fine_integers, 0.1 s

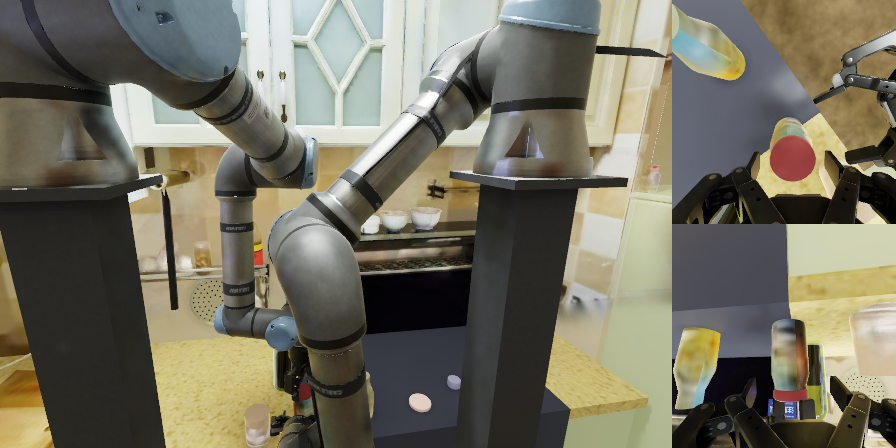R 325 23 96, 90 -12 -42, 13 99 0, 88. L 383 14 120, 0 -1 -100, -80 60 0, 79. Camera -435 53 815, 96 -16 -23, -16 -99 0
32524,2298,9605,1247,19964,-843,8760,38303,1420,11954,14051,-28034,48,7891

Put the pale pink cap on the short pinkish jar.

32406,2320,9622,1230,19951,-855,8759,38304,1420,12372,14061,-28024,42,7964
